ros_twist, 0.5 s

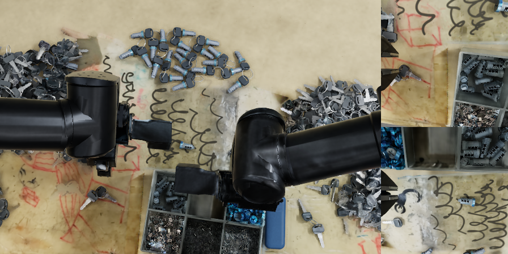R 342 -79 91, 38 -1 -93, 93 -4 38, 6. L 328 200 86, -28 9 -96, -96 -4 28, 16. Camera 154 14 1073, 26 1 -96, 5 -100 0

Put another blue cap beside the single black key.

right_twist: {linear: {x: 0.142, y: 0.013, z: -0.015}, angular: {x: -0.03, y: -0.38, z: -0.04}}
right_gripper: {position: 0.000}
left_twist: {linear: {x: 0.000, y: 0.000, z: 0.000}, angular: {x: 0.00, y: 0.00, z: 0.00}}
left_gripper: {position: 0.016}
